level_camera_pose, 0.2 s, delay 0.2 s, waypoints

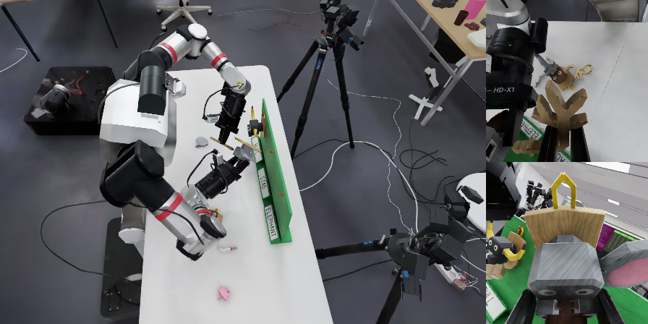R -10 1001 701, 75 -14 65, 54 -45 -71, 56. L -90 996 802, -33 66 -67, -52 47 71, 10. Camera 1285, 0 82 57, 100 0 0
R498750425575486565554455429056 L478749450467566433448547571010

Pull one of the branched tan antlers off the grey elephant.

R513737414575485565553455428015 L478749451468566432448547571000
